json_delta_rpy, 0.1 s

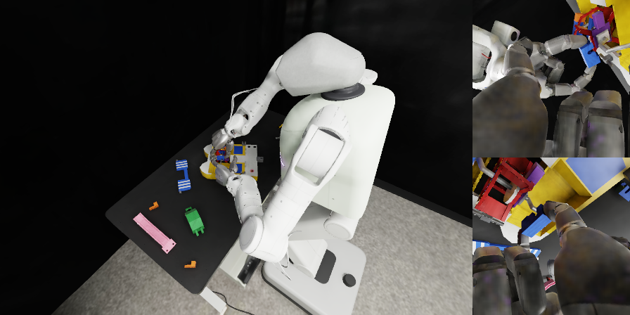R 461 47 95, 2 0 -100, -87 -50 -1, 36, tips -48 -74 198, -47 -122 200, -24 -79 96, -4 -83 91, 16 -88 80. L 404 81 128, 41 -85 -34, 82 50 -26, 92, tips -58 44 199, -59 153 198, -25 76 100, -5 79 94, 14 83 85. Camera -22 656 935, 36 -57 -74, -84 -54 0

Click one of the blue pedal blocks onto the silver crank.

{"right": {"position": {"x": -0.2, "y": 0.8, "z": -1.5}, "grip": 0.24}, "left": {"position": {"x": -0.7, "y": -0.4, "z": -0.5}, "grip": 1.00}}
